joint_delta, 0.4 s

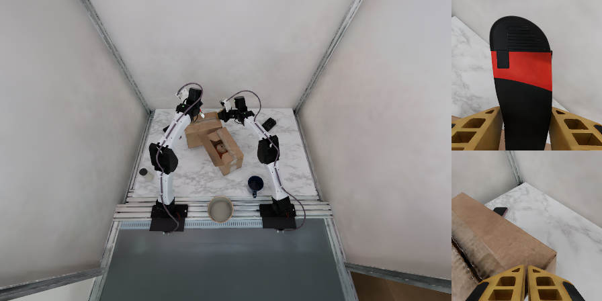R joints 22 144 132 -21 -42 -6, 569 38 175, 34 85 -39, 84 -46 -27, 1. L joints -19 122 123 -39 -30 -50, 568 189 278, 81 24 -53, 50 -76 42, 37. Camera -157 1 984, 49 -1 -87, -1 -100 1

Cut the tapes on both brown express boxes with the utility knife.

R500510502491503494499 L500505489505502498463
